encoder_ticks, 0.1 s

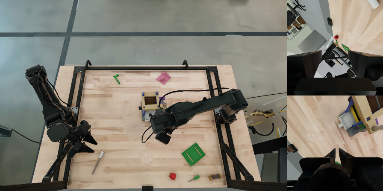R joints 15 109 101 -78 4 43, -87 -94 178, 5 11 -99, 88 -48 0, 8. L joints -60 39 19 -11 -28 -64, -182 265 163, -43 -79 -44, 74 -3 -67, 51. Camera -302 28 1027, 42 -1 -91, 0 -100 1
2219,3283,3202,1164,2095,2542,8,1369,2488,2264,1924,1730,1321,51

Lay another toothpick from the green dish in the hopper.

2300,3278,3124,1220,2111,2686,8,1369,2488,2264,1924,1730,1321,52
